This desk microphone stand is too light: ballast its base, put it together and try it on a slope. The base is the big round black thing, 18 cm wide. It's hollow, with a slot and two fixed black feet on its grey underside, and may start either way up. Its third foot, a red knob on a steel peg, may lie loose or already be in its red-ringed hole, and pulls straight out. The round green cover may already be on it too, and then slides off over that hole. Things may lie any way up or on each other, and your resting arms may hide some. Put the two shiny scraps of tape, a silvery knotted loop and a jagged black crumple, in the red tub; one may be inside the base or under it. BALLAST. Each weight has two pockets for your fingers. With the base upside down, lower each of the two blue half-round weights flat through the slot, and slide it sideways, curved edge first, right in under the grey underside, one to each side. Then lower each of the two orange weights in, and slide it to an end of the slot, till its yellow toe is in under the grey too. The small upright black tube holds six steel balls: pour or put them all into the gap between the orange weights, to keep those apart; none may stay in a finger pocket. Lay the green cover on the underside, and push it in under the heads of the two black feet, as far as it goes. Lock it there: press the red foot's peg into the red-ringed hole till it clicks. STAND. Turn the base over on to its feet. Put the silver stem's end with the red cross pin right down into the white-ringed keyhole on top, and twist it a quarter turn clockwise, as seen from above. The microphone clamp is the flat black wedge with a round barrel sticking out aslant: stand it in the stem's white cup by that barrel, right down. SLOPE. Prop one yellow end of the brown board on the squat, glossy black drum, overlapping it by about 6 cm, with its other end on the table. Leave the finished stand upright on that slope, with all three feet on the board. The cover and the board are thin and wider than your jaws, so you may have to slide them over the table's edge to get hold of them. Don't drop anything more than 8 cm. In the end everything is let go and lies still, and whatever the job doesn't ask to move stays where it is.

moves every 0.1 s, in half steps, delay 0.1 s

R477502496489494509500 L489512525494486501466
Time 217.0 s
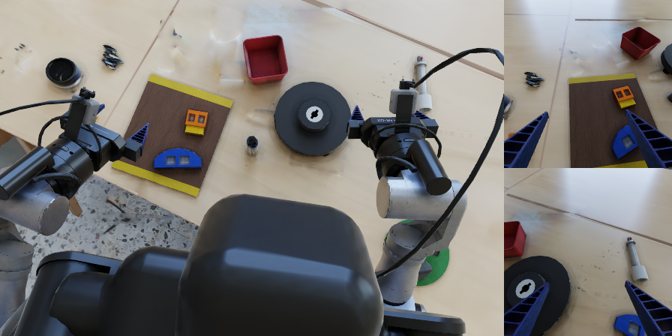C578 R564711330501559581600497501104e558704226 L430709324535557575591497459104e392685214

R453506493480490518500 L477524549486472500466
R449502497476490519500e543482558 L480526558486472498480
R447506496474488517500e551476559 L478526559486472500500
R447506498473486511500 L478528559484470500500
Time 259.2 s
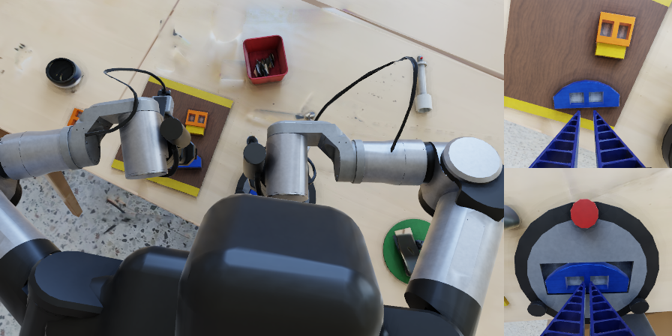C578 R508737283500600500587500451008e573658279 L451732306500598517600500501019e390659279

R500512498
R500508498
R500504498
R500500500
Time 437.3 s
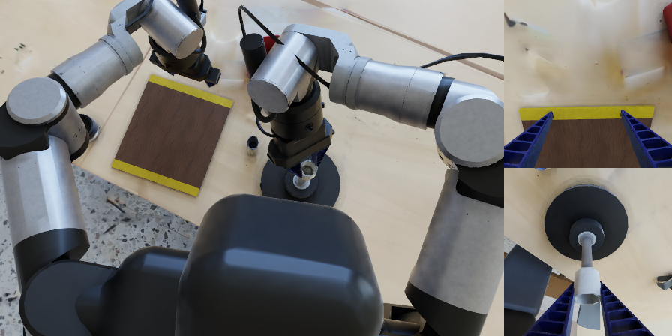C578 R524708293517594472586500551033e561621285 L458738356504599512595500468092e420651300

R498504500
hold
R500500500
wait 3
R500500500500516500490
R498498500500532500490
R500498500500538500490
R500498500500536500490
R500500500498536500490
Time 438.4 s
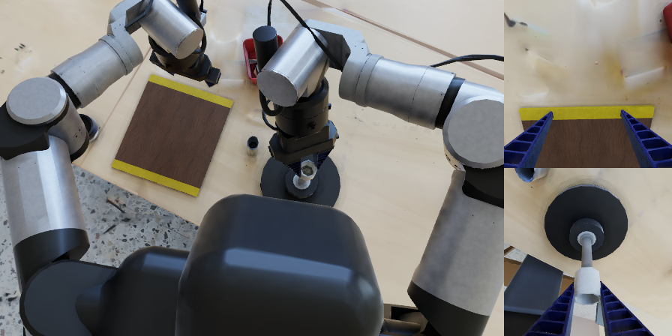C578 R523708292510594469596499528033e564620284 L458738356504599512595500468092e420651300

R500500500498538502490
R500500500500538502490
R500500500500536500490
R500498500500536500490
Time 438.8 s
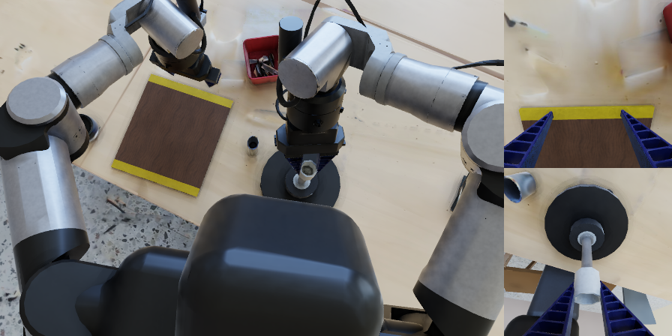C578 R523708293500594467600499496033e570620282 L458738356504599512595500468091e420651300

R500498500500536500490
R500500500500536502490e535508488
R500500500500536502490e537510486
R498500498500536500490
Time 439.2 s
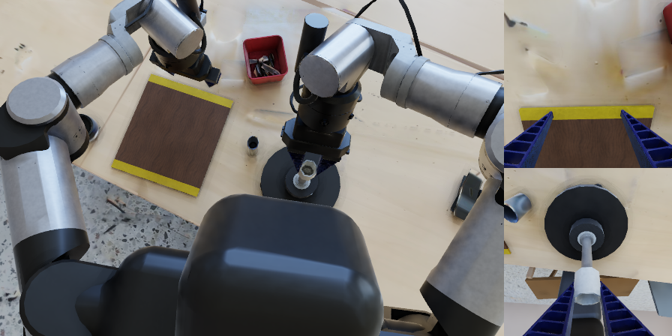C578 R523708293491594468595499469033e576620280 L458738356504599512595500468091e420651300

R498498498500536500490
R500498500498536502490
R500500500498536502490
R500500498500536500490
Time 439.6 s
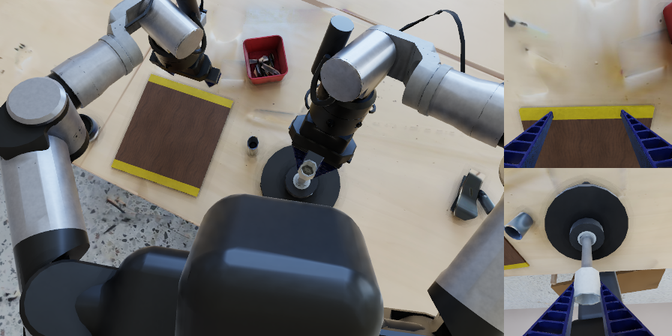C578 R523708293483594471585499447033e582620276 L458738356504599512595500468091e420651300

R498498498500534500490
R500498498500534502490
R500498498500536502490e534502476
R498498498500536500490
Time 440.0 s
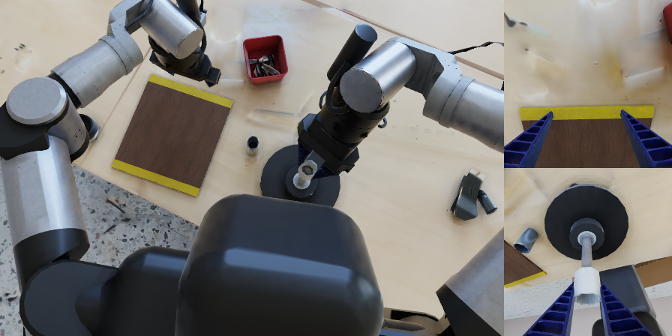C578 R523708293475594478565499424033e589618271 L458738356504599512595500468091e420651300

R498498498500536500490
R500500498500536502490
R500500498500534502490
R498498498500518500490
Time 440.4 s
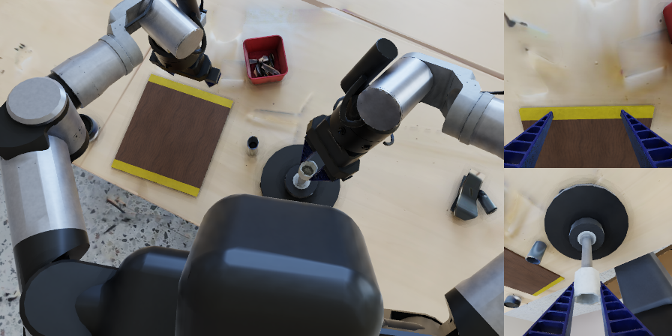C578 R523708293470594485544499410033e593618268 L458738356504599512595500468091e420651300

hold
hold
hold
L500504500
L498508500
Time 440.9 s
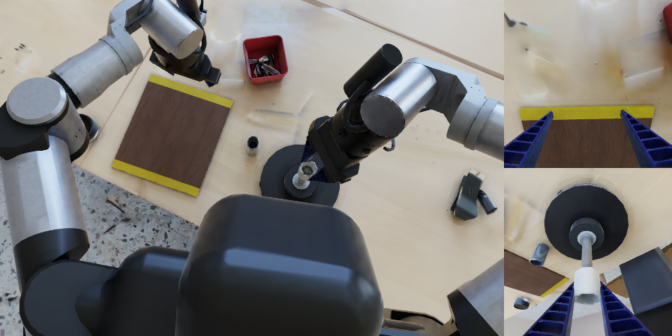C578 R523708293470594485543499410033e594617266 L459738356504599512595500468091e420651300

L498510500
L496510500
L496510500
L494512501
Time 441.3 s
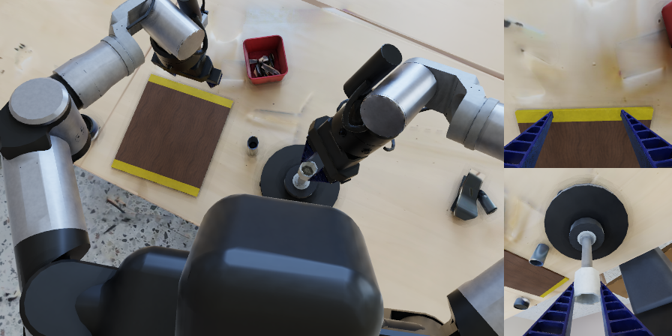C578 R523708293470594485543499410033e594617266 L459739356504599512595500468091e421652300

L494514501
L494510501
L494510501
L494512501
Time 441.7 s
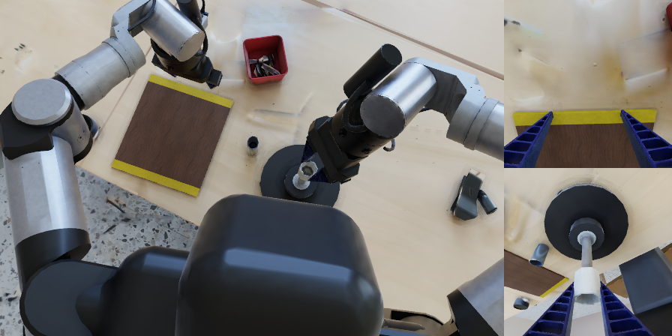C578 R523708293470594485543499410033e594617266 L459741356504599512595500468091e421653300

L494514499
L494510501
L494510501
L496512500
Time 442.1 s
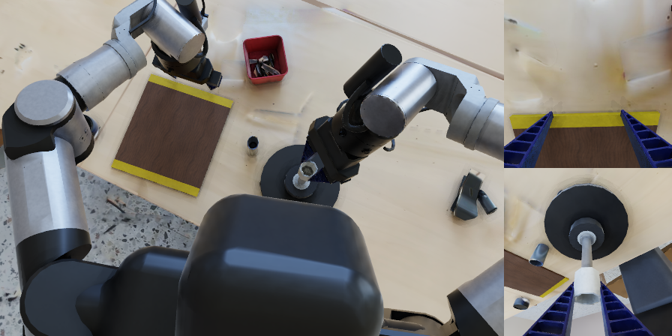C578 R523708293470594485543499410033e594617266 L459742356504599512595500468091e422653299

L496514500
L494510501
L494510501
L494512501
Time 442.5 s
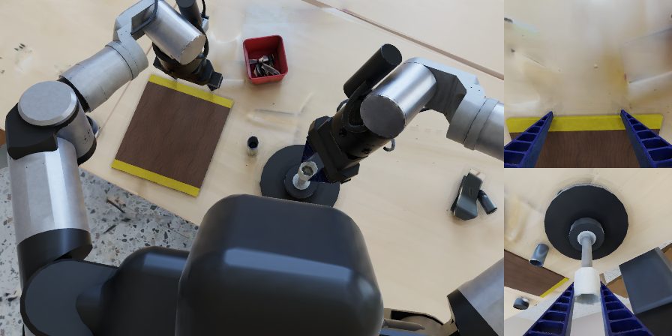C578 R523708293470594485543499410033e594617266 L459744357504599512595500468091e422654299

L494514499
L494510499
L500500500
hold
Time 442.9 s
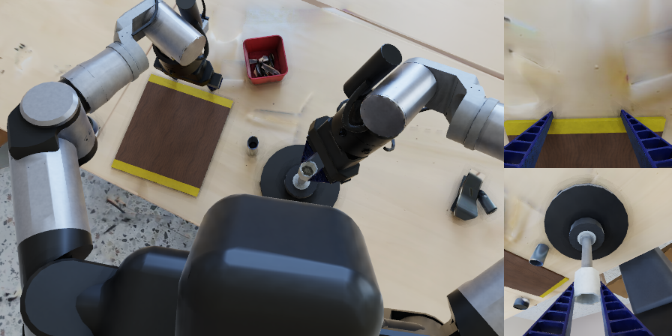C578 R523708293470594485543499410033e594617266 L459745357504599512595500468091e422655299

hold
L496502500
R500500500500500500525 L489500493
R500500500500500500525 L483500488
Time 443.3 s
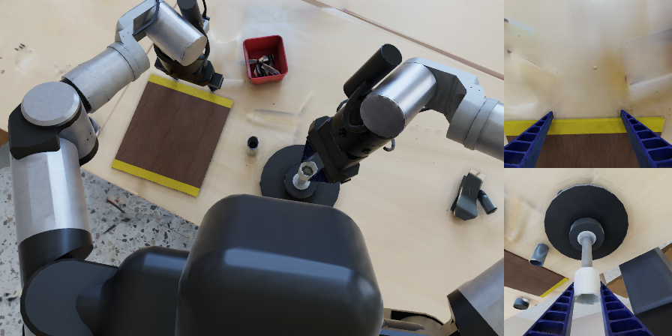C578 R522707293470594485543499410044e593617267 L459745356504599512595500468091e420654299

R502488500500484500520 L478502468
R504476498500468500500 L478502450
R501470506502464500500 L479504440
R501470506500466500500 L481506440
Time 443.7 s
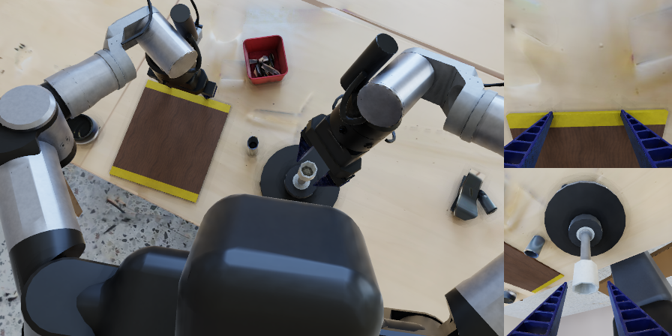C578 R523703292473594480560500420056e591617269 L455744348504599512595500469091e412653296

R500470504500466500500 L481504440
R502470504500464500500 L479504440
R517476504502468500500 L488504463
R533482506504476502500 L496504484
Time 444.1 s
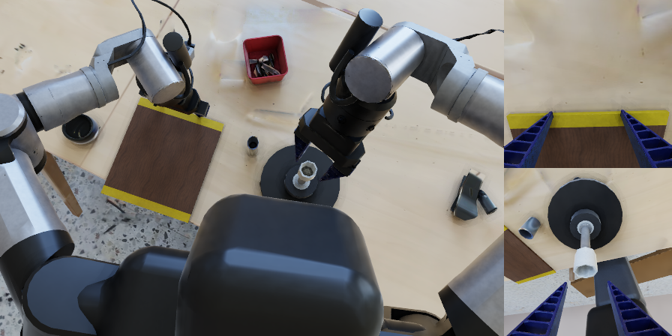C578 R524697292479594473579500439056e588616271 L452745338504599512595500468091e404651293

R553498508506490501500e532512478 L498502496
R565510509508500501500e548516465 L496502498
R568516501506502503500 L496504498
R569516503506502503500 L496504498
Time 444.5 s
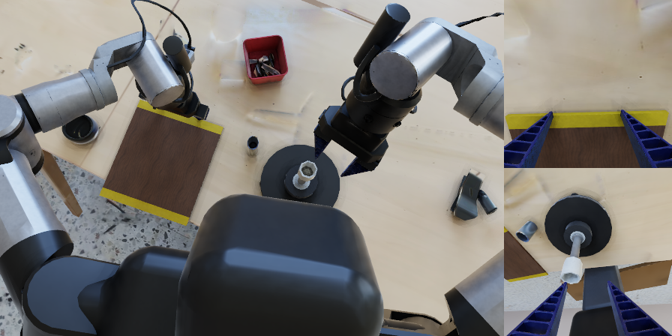C578 R536697293479595477582505443056e594617266 L452745338504599512595500468091e404651293

R569520503506502501500 L496502498
R569520503506502499500 L496502498
R570522500 L496502498
R570524500504502498500 L496502498
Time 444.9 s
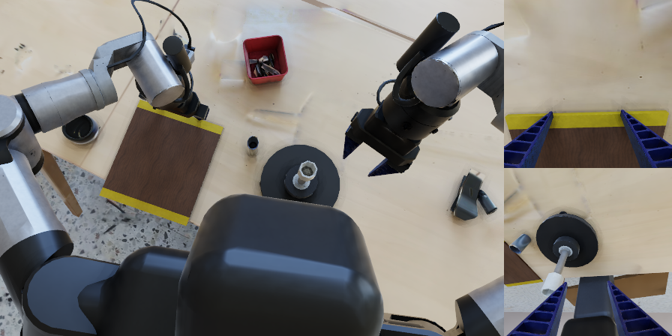C578 R549700294477596482582509443056e601618258 L452745338504599512595500468091e403651293

R572526500506502495500 L496502498
R570524500506502495500
R568524501504500496500
R571526502506500495500e519516474
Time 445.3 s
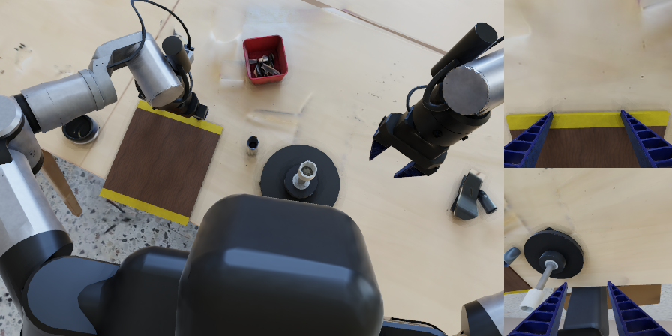C578 R565705295480597487583509444056e606620252 L452745338504599512595500468091e403651293

R570528500506502495500e519518474
R568526499504500496500
R568528501503500494500
R570530500503500492500
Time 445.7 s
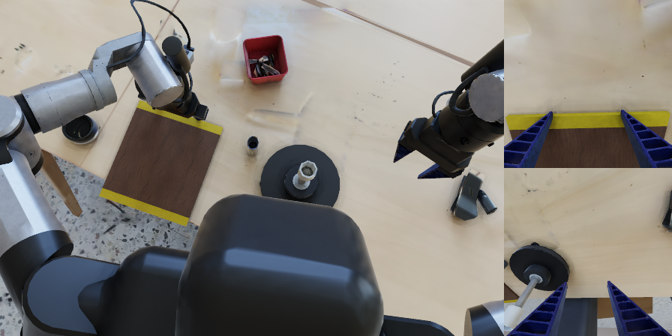C578 R576709295483598490583509446056e608622248 L451745338504599512595500468091e403651293

R570532496503500490500
R570530496505498489500
R570530496503498492500
R570532496503500490500
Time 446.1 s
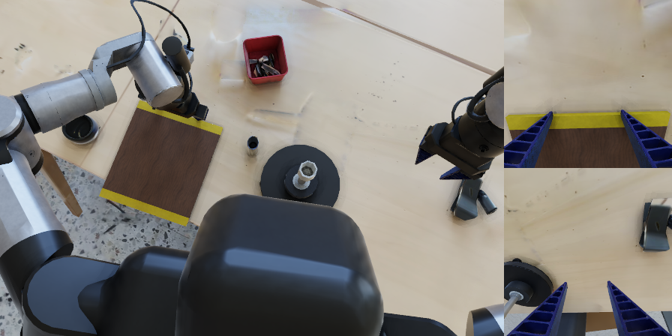C578 R589715296489599493585505448056e609623245 L451745338504599512595500468091e403651293

R570534496503498488500
R568534495503496490500
R568534493503496488500
R570536492500496486500
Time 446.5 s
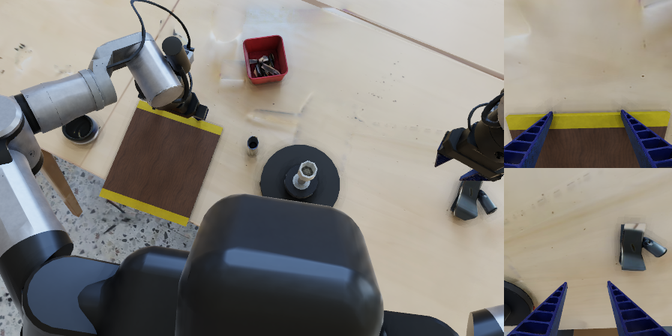C578 R603721296498600496587500451056e610624244 L451745338504599512595500468091e403651293

R562534493501496488500
R551528492501498490500e505518493
R544524493501498492500e505516493
R524514495
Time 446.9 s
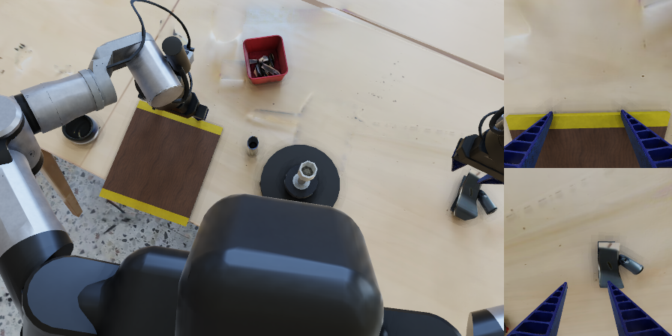C578 R613727295505600497588495453056e611627243 L451745338504599512595500468091e403651292

R522512496500500496500
R526514495499498494500
R525514493499498494500
R519512494
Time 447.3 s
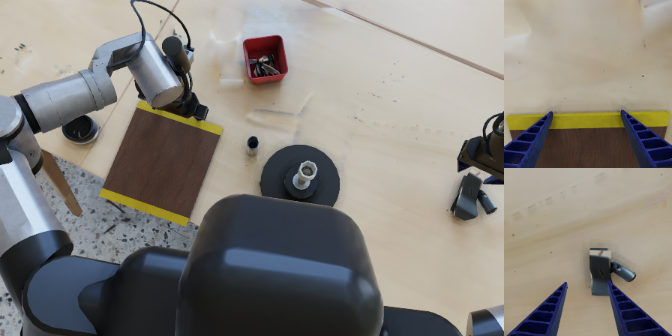C578 R616728295507600498589493454056e611628243 L451745338504599512595500468091e403651292

R517512494500500496500
R515510494
R513510495500498496500
R515510494
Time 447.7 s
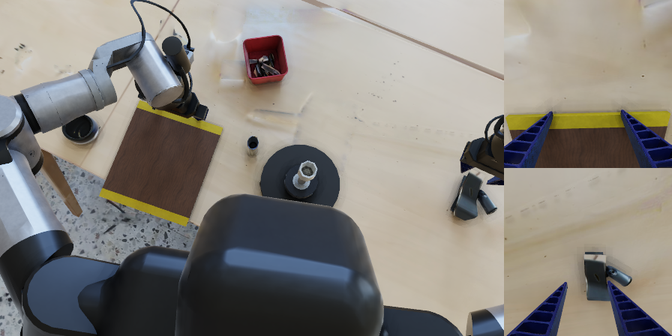C578 R619729295509600499589491455056e611628243 L451745338504599512595500468091e403651292

R513510495
R511508495
R508506495
R505504493
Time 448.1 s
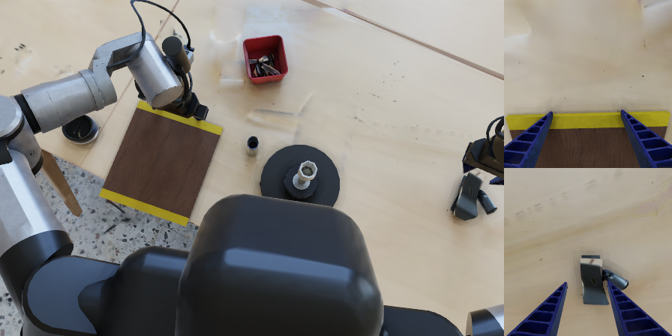C578 R620730295510600499589491455056e611628243 L451745338504599512595500468091e403651292

R505504493
R503504494
R503504494
R505504493
R505504493
R503504494
R503504494
R505504493
R505504493
R505504493
R503504494
R503504494
R504502498
R504502498
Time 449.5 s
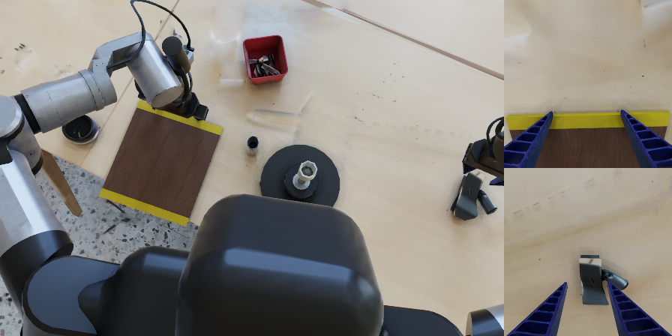C578 R621731295510600498589491455056e611629244 L451745338504599512595500468091e403651292

R504502498
R504502496
R502502496
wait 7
R508520501500498498500
R510538503
R506530499
R506524501
R504526504
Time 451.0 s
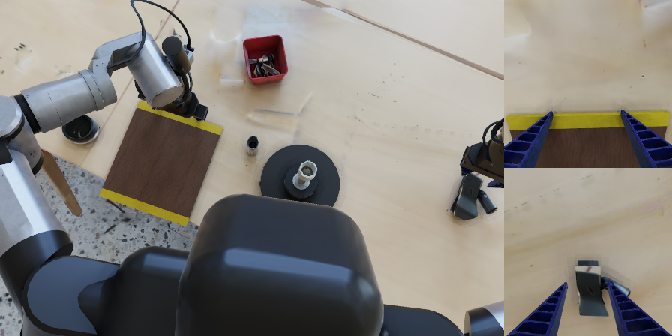C578 R622737295511599499589490456056e611632245 L451745338504599512595500468091e403651292

R502526500
R504514500
R502512500
R502514502
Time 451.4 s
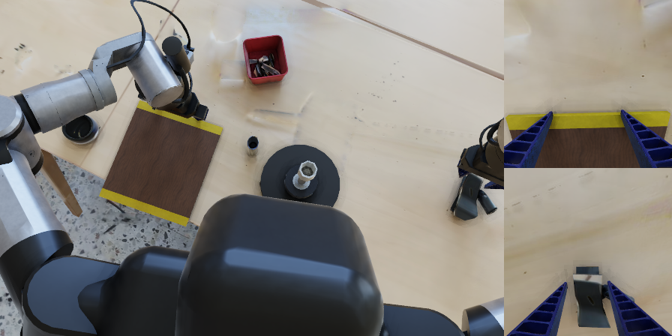C578 R623740295511599498589490456056e610634246 L451745338504599512595500468091e403651292

R502514500
R502512500
R500512500
R500514502
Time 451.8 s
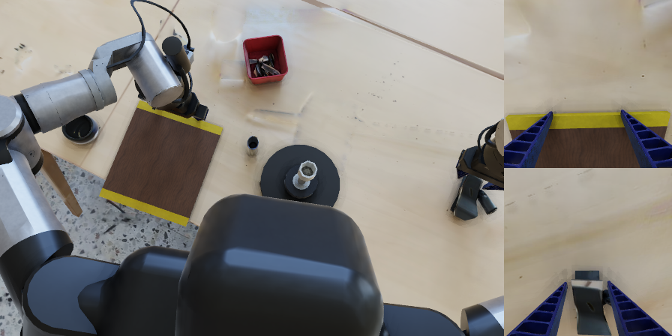C578 R623743295511599498589490456056e610635247 L451745338504599512595500468091e403651292

R502510502
R502504500500498500460
R500500500500498500460
R500500500500500500460
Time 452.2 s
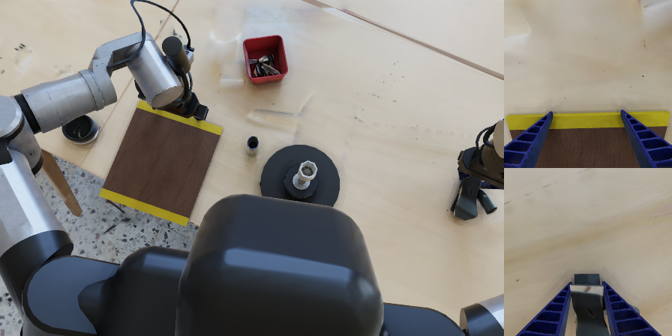C578 R623744295511599498589490456039e610636247 L451745338504599512595500468091e403651292

R500500500500500500463
R500500500500500500463
R500500500500500500463
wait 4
R496458500500498502490 L501462506
R492416501502498504490 L501424512
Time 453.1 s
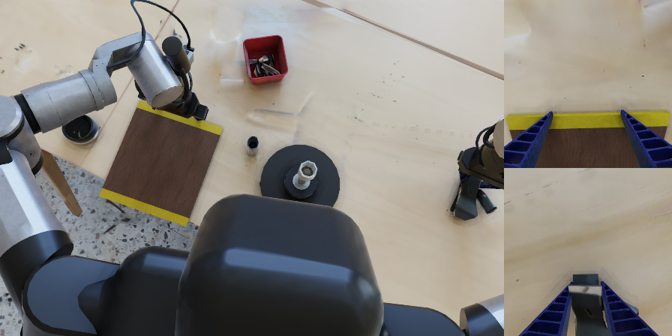C578 R623739294510599498590490457039e611633245 L451740338503599511595500469091e401649292

R469420513510492515490 L481430514513508507500
R447450514513484525490 L458460503524516514500
R441468509513482527490 L444486488524518517460
R441476509515484529490 L444496486526520517460
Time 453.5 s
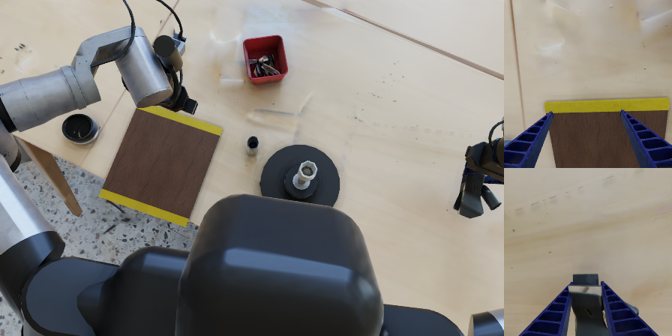C578 R614729296495600506594506465039e612628239 L443732340496597525591514462076e396643289

R440480507515484531490 L444502482526520517460
R442478506513484531490 L445502478524520517479
R443478508513484529490 L449500475522522518492
R445476508515484529490 L449500475522522518500
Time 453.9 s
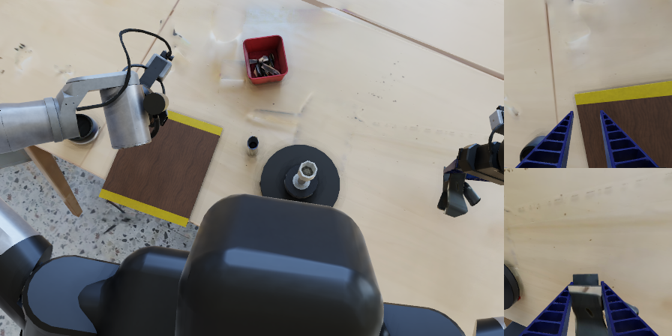C578 R601725297471595514593531480039e614626235 L430731337489588546581535453037e387640281

R444476506515484531490 L449500473520522518500
R447476508513484531490 L450500469520522518500
R448476506513486529490 L452498469522522518500
R447476508515486529490 L450502465520522518500
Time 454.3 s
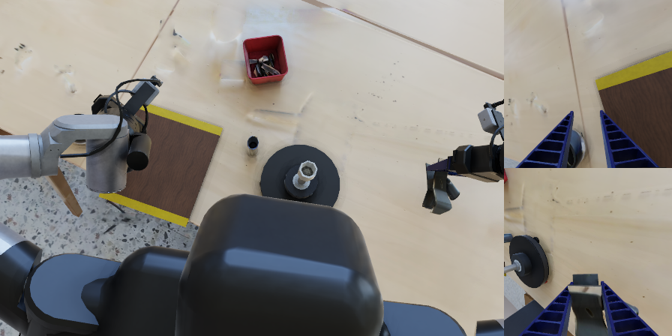C578 R589720298449584519585553496039e614627233 L420730333487576563566554449037e380638273

R448472504515486531490 L450502463518522518500
R448470504515486531490 L451502461518524518500
R450470503515486531490e502530500 L459502458516524518500
R448468504516486532490e502534502 L461504452514524519500
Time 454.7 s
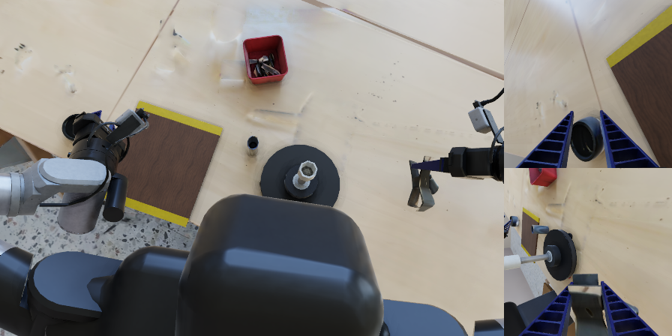C578 R578714298429568520571570512039e614631233 L410729327490563577548571448037e375637264

R452468505515490531490 L467502451514526517500
R454470503515490527490 L466506447512528517500
R454468501515490527490 L470506447512528517500
R454468501515490529490 L472508443512528517500
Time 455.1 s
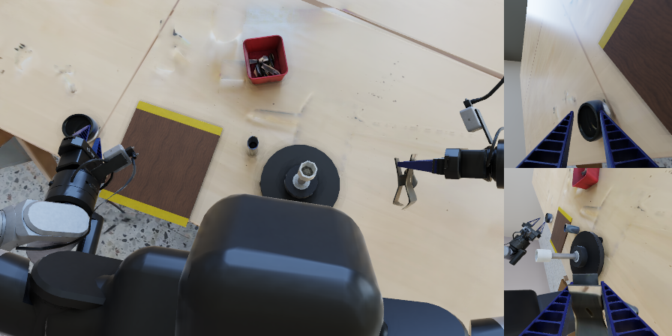C578 R567707298415549520553581526039e615637233 L405728317501553585527582449037e372636257

R456466499515492529490e499540494 L476512442512530515500
R455462497515494527490e500540484 L478516442511532513500
R455458493517498526490 L484520443511532511500e491516469
R453456489515498527490 L490524443509532511500e493524469
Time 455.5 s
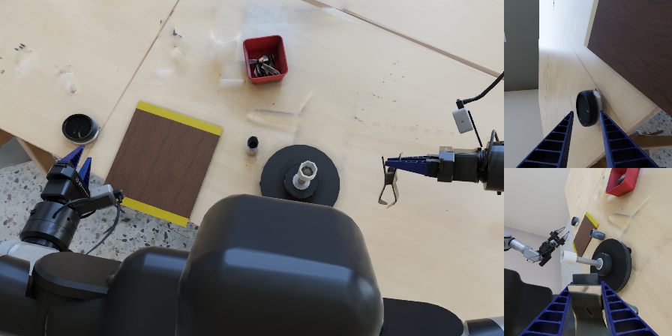C578 R558700297407529521535586538039e615643231 L403730306518545588507588454037e371638252

R454460485513500525490 L492526445509532509500
R454458487515504523490e502518464 L494528446511534507500
R458460480514508519490e505510451 L496532446511534507500
R455458479514512519490 L496532446511534507500
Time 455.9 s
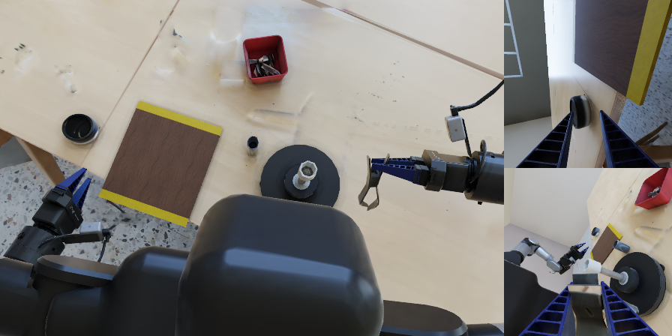C578 R549692294404511526523586546039e615645224 L403735294538539584492592461037e370644247

R459466476509516513490 L497532452511532505500e501544474
R465474478507516507490 L498532460508528503500e503540474
R474476481507512507490 L495524472506522503500
R485484490504506504490 L496512486504510502500
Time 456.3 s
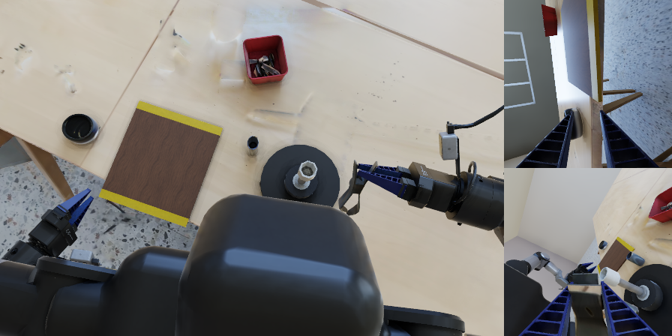C578 R541686290407503537522585548039e615646212 L404741286555534576482594470037e371653244

R489488493502506502490 L499512490504508502500
R487486493504508504490e492518461 L502514486504512500500
R487486491504508504490e487526459 L500514486502512500500
R489488495504506502490 L501512488502508500500
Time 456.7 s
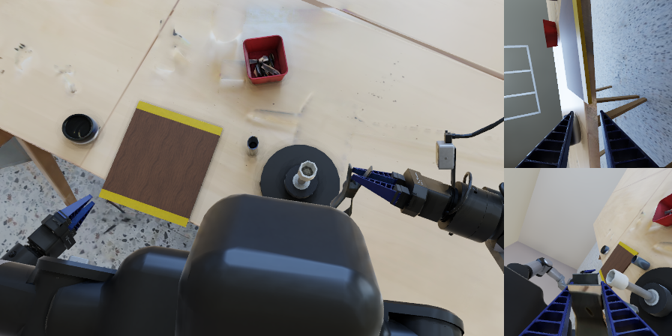C578 R539684288409501542523584548039e614648206 L404743283560533573481594473037e372657243

R491490495502504502490 L501510492504506500500
R493492495502504502490 L501508492502506500500
R494490497502504504490e485532469 L499508492502506500500e501508488
R494490499502504504490e480540466 L501506492502506500500
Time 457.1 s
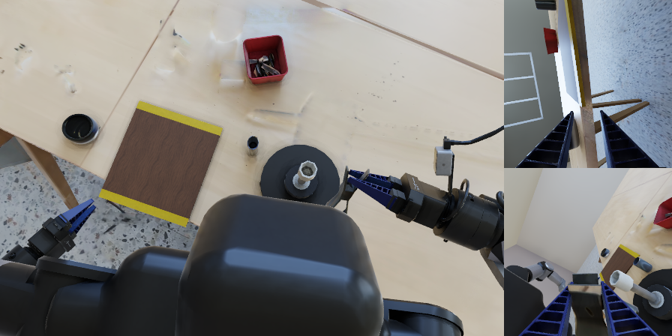C578 R537683287410500544524584548039e612650201 L405745281564531570480595477037e373660242

R494488499504506502490 L499508494502506502500
R496492498 L500506496
R498496498e491518489
Re491520491
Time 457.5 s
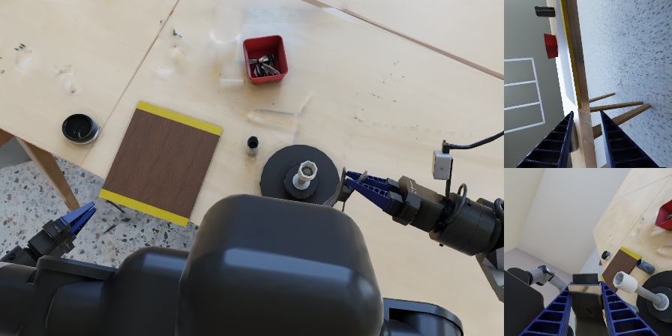C578 R537683287411499546525584548039e610654197 L404746280565531569478595478037e373661241

R500494502
R500496500
R500496500
R500496500
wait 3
